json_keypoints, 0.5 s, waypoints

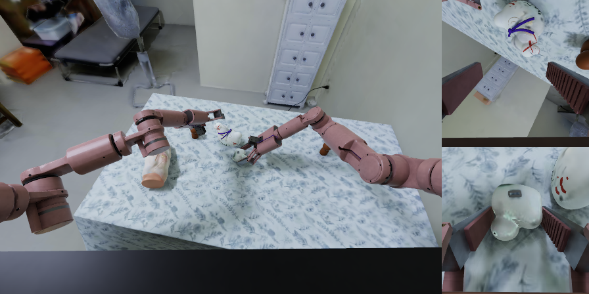R 569 -88 16, 9 63 -78, 99 -14 0, 60. L 639 21 155, 61 -49 -62, 12 83 -54, 81. Base. Head 0 52. Camera 60 0 722, 62 0 -78, -1 -100 0
{"right": {"points": [558.0, -162.7, 108.8, 529.0, -82.2, 15.7, 608.1, -93.2, 15.8]}, "left": {"points": [565.7, 80.2, 229.4, 644.6, 62.9, 127.3, 632.7, -20.7, 181.8]}, "base": [0.0, 0.0, 0.000], "head": [0.000, 0.906]}

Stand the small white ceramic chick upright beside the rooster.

{"right": {"points": [554.9, -170.6, 151.9, 554.6, -98.3, 54.1, 593.3, -101.8, 59.3]}, "left": {"points": [566.0, 80.2, 229.1, 644.9, 63.4, 126.8, 633.0, -21.0, 181.8]}}
